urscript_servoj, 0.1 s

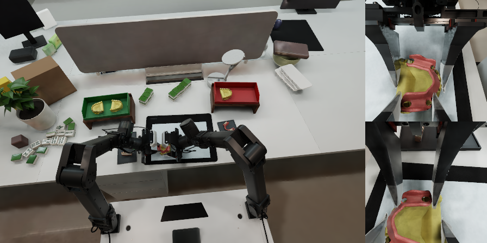R joints 37 117 63 6 -41 -37, 307 64 24, 2 83 -56, 100 -2 1, 58. L joints -12 104 55 -22 50 71, 308 102 39, 2 -79 -61, -100 -1 -2, 33. Camera -86 -1 887, 53 -3 -84, -9 -100 -2
servoj([0.6427, 2.0352, 1.0975, 0.1085, -0.7097, -0.6460]) # right
rq_move(86) # right
servoj([-0.2178, 1.8160, 0.9515, -0.3913, 0.8658, 1.2342]) # left
rq_move(158) # left

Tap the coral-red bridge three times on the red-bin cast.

servoj([0.6506, 2.0323, 1.1116, 0.0622, -0.6674, -0.6366]) # right
rq_move(101) # right
servoj([-0.2252, 1.7886, 0.9704, -0.4310, 0.8349, 1.2323]) # left
rq_move(171) # left
